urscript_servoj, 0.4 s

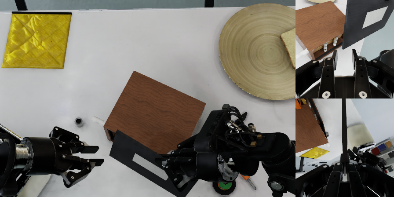R joints 70 -54 21 122 -68 40 -6, 280 -30 287, 17 70 -69, -81 50 31, 6. L joints -42 58 -29 -103 -68 26 35, 307 113 223, 11 -76 -64, -91 -34 24, 31. Camera 101 5 1175, 33 -1 -94, -3 -100 0
servoj([1.2257, -0.9411, 0.3686, 2.1309, -1.1868, 0.6997, -0.1021]) # right
rq_move(238) # right
servoj([-0.7306, 1.0079, -0.5048, -1.7999, -1.1868, 0.4498, 0.6086]) # left
rq_move(165) # left

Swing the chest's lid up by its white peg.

servoj([1.2270, -0.9477, 0.3648, 2.1310, -1.1868, 0.6961, -0.0981]) # right
rq_move(255) # right
servoj([-0.8210, 0.9545, -0.4511, -1.7624, -0.9143, 0.3830, 0.6469]) # left
rq_move(161) # left
